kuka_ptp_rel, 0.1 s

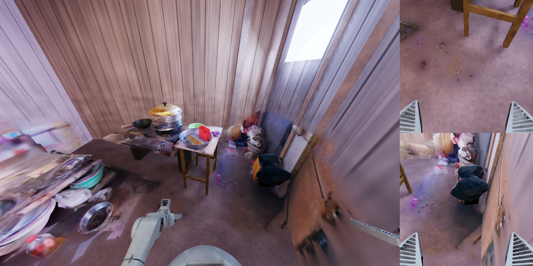R joints -126 -11 73 -141 54 -42 19, 221 -593 189, 71 -20 -68, -22 -97 6, 119. L joints 68 -1 0 -102 1 55 0, 425 225 -185, 48 0 -88, 0 -100 0, 119. Base. Camera 48 26 674, 87 0 -50, 0 -100 -1

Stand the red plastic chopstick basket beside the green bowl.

R: GRIP(119.2)
L: GRIP(119.9)
SET_base({forward 4.4, left 0.6, turn_left 0.36})
